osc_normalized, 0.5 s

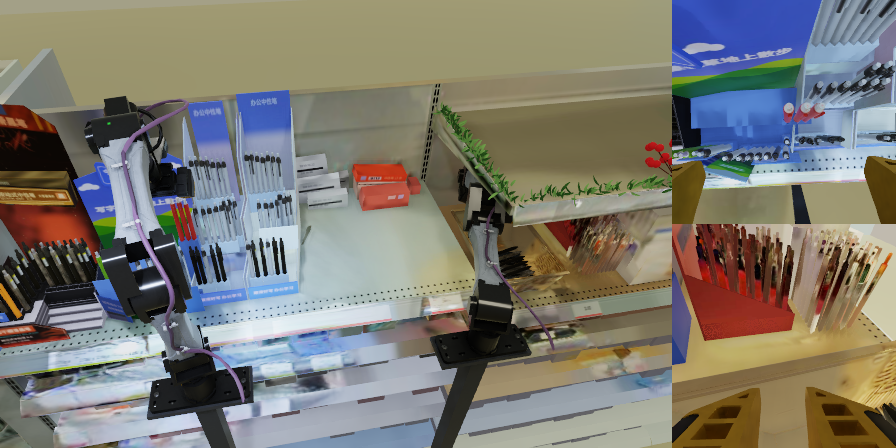R 447 -638 113, -33 -89 -33, -94 29 15, 22. L 279 347 449, 50 -2 -87, -3 -100 0, 93. Camera -507 117 1004, 74 -13 -66, -18 -98 0

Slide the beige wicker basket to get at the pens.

[0.001, 0.000, -0.006, 0.003, 0.004, 0.000, 0.52, 0.000, 0.000, 0.000, 0.000, 0.000, 0.000, -1.00]
